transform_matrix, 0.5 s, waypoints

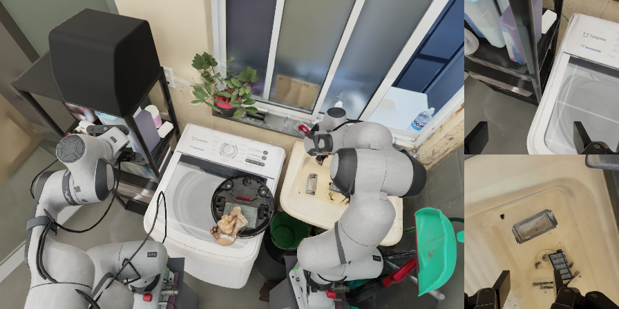R 511 -456 304, -1 -14 -99, 75 -66 9, 48. L 350 389 593, 47 1 -88, 0 -100 -1, 88. Camera -171 9 1438, 53 -1 -85, -1 -100 1
right matrix: 0.662 0.750 -0.010 0.511 0.741 -0.656 -0.142 -0.456 -0.113 0.087 -0.990 0.304; gripper: 0.048
left matrix: 0.883 0.002 0.469 0.350 -0.001 -1.000 0.006 0.389 0.469 -0.006 -0.883 0.593; gripper: 0.088

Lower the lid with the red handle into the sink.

right matrix: 0.830 0.549 -0.095 0.563 0.543 -0.836 -0.084 -0.364 -0.126 0.018 -0.992 0.394; gripper: 0.040
